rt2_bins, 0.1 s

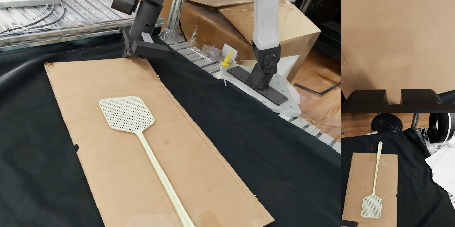R 289 -302 17, 12 -13 -98, 92 -37 16, 0. Camera 797 283 445, -64 -46 -62, -70 67 23

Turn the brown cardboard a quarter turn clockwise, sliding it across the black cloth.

0 122 137 128 127 129 129 255
